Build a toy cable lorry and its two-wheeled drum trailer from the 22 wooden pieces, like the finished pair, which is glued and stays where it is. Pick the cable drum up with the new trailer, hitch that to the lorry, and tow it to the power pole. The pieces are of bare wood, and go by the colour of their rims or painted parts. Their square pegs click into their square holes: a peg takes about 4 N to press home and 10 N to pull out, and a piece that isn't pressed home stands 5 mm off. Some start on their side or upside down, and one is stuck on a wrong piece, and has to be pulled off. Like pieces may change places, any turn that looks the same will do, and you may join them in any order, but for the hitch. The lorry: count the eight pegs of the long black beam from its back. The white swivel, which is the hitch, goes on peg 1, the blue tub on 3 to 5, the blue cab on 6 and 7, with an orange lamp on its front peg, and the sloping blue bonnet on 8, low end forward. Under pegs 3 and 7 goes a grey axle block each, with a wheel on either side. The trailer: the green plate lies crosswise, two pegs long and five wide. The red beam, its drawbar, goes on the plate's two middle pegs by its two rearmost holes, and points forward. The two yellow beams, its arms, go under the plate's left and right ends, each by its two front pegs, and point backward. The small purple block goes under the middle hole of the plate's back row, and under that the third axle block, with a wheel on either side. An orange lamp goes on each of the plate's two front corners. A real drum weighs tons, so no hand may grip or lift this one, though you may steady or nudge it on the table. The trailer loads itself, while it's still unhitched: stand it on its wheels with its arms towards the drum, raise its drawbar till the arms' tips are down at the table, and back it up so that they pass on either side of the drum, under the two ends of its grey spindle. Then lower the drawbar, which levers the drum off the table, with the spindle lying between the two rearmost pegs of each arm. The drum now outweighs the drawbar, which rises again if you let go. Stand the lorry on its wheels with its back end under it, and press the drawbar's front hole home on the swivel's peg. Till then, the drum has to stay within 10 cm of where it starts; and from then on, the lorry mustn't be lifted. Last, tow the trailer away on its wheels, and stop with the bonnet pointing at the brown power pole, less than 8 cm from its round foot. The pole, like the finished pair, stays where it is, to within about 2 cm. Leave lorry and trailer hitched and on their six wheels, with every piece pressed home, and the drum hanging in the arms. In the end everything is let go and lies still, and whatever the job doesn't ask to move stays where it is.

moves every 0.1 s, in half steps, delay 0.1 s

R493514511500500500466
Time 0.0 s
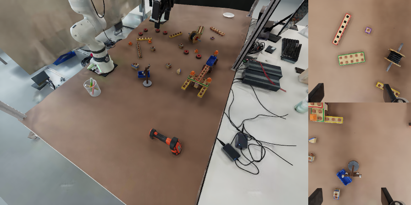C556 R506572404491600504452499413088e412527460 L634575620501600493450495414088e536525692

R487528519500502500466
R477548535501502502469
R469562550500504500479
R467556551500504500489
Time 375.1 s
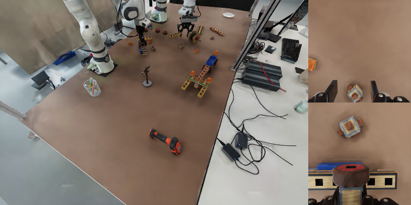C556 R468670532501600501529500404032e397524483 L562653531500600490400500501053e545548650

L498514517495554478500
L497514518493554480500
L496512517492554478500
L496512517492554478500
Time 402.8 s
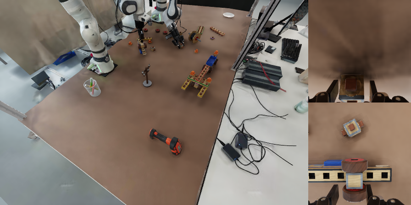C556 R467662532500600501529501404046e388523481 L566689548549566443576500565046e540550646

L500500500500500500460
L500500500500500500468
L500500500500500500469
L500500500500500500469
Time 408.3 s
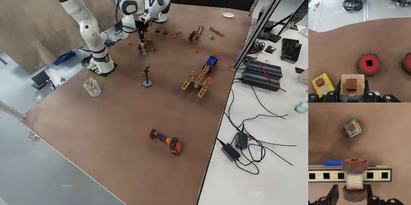C556 R467661532501600501528501404046e388523481 L464676604449581528553504585032e546542658

L463494534517500512490
L473498527515502508490
L481502524512502508490
L485506523511502507490
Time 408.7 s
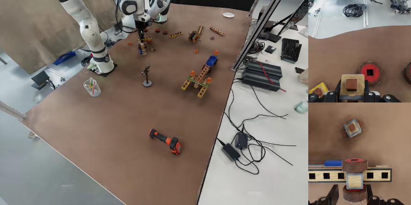C556 R467661532501600501528501404046e388523481 L460676606446578531552502585032e548544656

L487508522509502505490
L487504519508502504490
L488500517507502505490
L489496515505504503490
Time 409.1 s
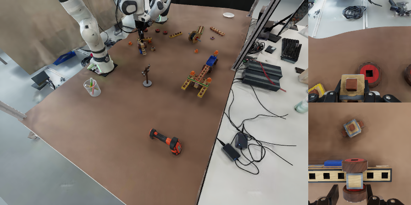C556 R467661532501600501528501404046e388523481 L460678606445577532552501586032e548546654

L490496516505504503490
L490494516505504503490
L491494518505504503490
L493494516505502503490
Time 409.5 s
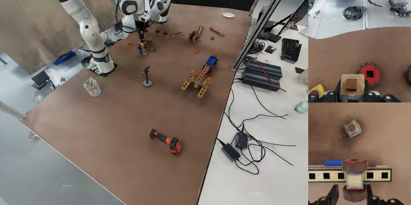C556 R467661532501600501528501404046e388523481 L459678606445577532552501585032e548546654

L494494515
L498494510
L498496507
L500496503
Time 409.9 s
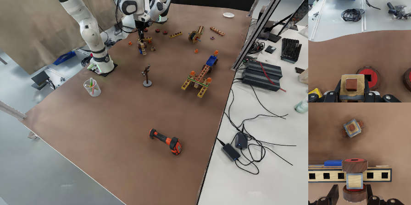C556 R467661532501600501528501404046e388523481 L458678608444576534552500585032e548546654

hold
hold
hold
L499498511
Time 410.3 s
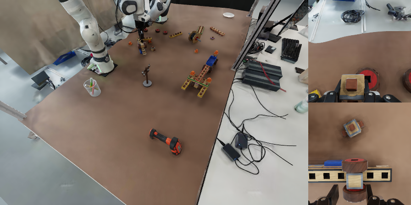C556 R467661532501600501528501404046e388523481 L458678608444575535552500585032e548546654

L495500525499498498490
L493500535
L492502540496498495490
L497504537493496495490
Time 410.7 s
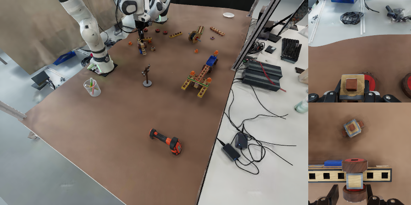C556 R467661532501600501528501404046e388523481 L456677611443574536553499585032e548546654

L503504529492494494490
L506508523492494494490
L508510519492496494490
L509512514492496494490
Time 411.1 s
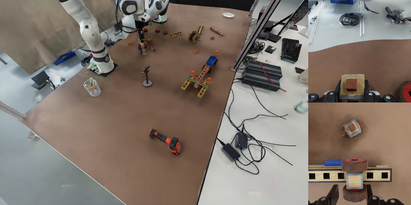C556 R467661532501600501528501404046e388523481 L455677615443574536552499585032e548545655

L508510509493496495490
L508510504493496495490
L508510501493496495490
L510510499493496495490
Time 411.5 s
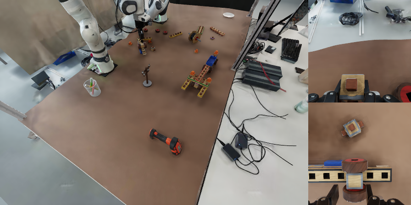C556 R467661532501600501528501404046e388523481 L455678617443574535552499585032e548544656

L510510499493496495490
L510510499493496495490
L510512499493496495490
L508510501495498497490
L507506502
L504504502
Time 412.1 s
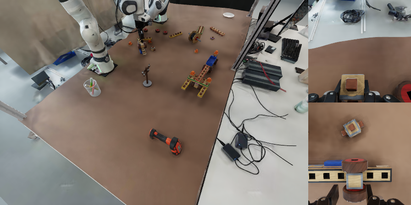C556 R467661532501600501528501404046e388523481 L456679617444576533551500586032e548544656

hold
hold
L499500498
hold
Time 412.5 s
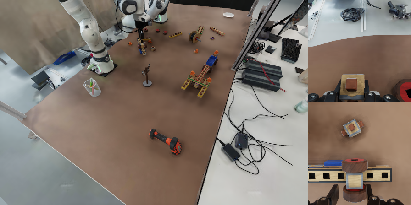C556 R467661532500600501528501404046e388523481 L456680617444577532551501586032e548544656

hold
L497502500
L499502498
L499502498
L497502500
L499502498
L499502498
L499502498
L499502498
L497502497
L499502498
L499502498
L496502498
L497502497
L497500497
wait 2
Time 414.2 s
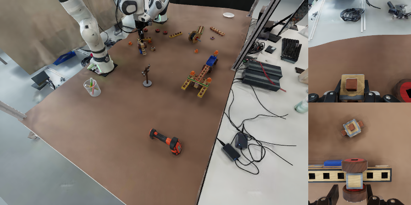C556 R467661532500600501528501404046e388523481 L456680617444576532551501586032e548544656

hold
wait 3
L500502500
hold
hold
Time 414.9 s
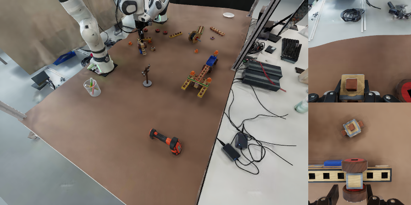C556 R467661532500600501528501404046e388523481 L456680617444576532551501586032e548544656

hold
L500502500
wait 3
L499502498
hold
L500502500
L500502500
L500504500
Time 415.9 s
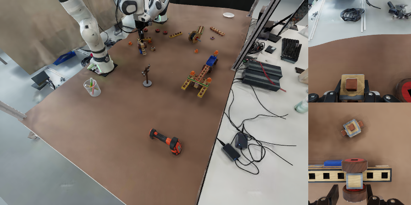C556 R467661532500600501528501404046e388523481 L456681617444576532551501586032e548545655

L500504500
L500504500
L500504500
L500504500
hold
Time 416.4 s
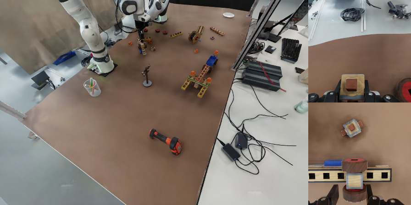C556 R467661532500600501528501404046e388523481 L456681617444576532551501586032e548545655

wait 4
L500502500
L500504500
L500506500
L500506500
L500508500
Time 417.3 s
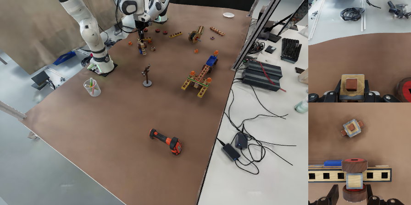C556 R467661532500600501528501404046e388523481 L456682617444577532551501586032e548546654

L500508500
L501508502
L503512503500500497490
L505514503
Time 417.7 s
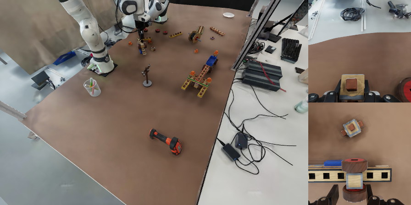C556 R467661532500600501528501404046e388523481 L456683617444576532551501586032e548546654

L508518506
L511522507
L512524508
L512524508
L512524508
L512524508
L512524508
L512524508
L512524508
L512524508
L512524508
L507512505
L500500500500500500490
L500496500
L500494500
L500490500
L500488500
L500488500
L501488502
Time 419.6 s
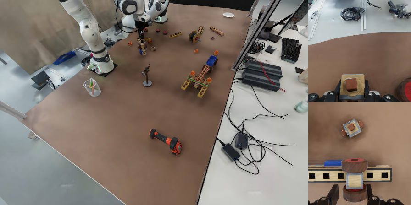C556 R467661532500600501528501404046e388523481 L455683616444576532551501586032e548546653

L501488504
L501490504
L503490503
L505492503
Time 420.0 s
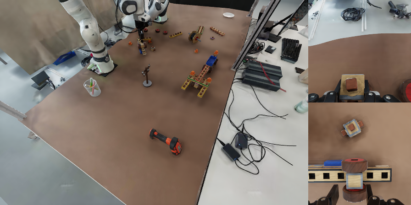C556 R467661532500600501528501404046e388523481 L455682616444576532551501586032e548546654

L507496505
L506498508
L506500510
L505500509
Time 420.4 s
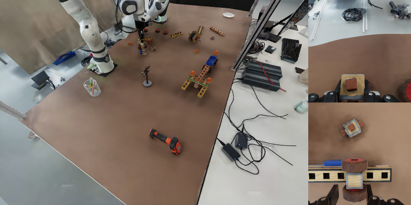C556 R467661532500600501528501404046e388523481 L455681616444576532550501586032e548546654

L504500507
L503500503
hold
hold
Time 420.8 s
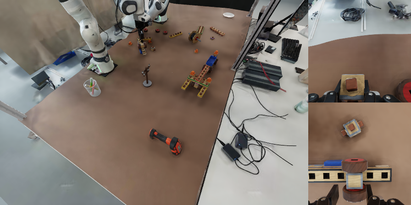C556 R467661532500600501528501404046e388523481 L456681617444576533551501586032e548545655

hold
L499504498
L497506500
L497508500
L497510500
L499512498
L500516500
L503520500
L503524500
L503526500499500498490
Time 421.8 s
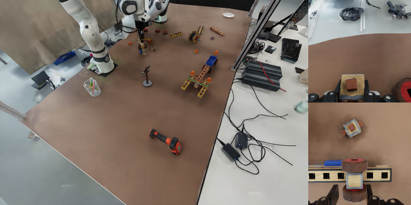C556 R467661532500600501528501404046e388523481 L457682617445577533551499586032e548545655

L502528499
L500530500
L499528498
L499528498
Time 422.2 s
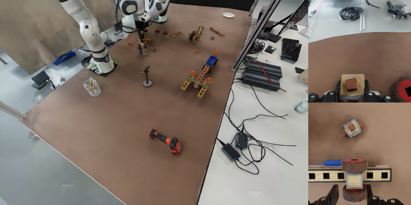C556 R467661532500600501528501404046e388523481 L457683618445577533551499586032e548545655

L499528498
L499528498
L499528498
L499528498
L499528498
L499528498
L500530500
L500530500
L500532500
L501534502
L503534500
L503536500
L503536500
L503536500
L503536500
L503536500
L503536500
L503536500
L503536500
L503536500
L501526502
L501518502
L501508502499500498490
L500500500
L500496500
L500494500
L502492499
L503490500
L503494500
L501496502
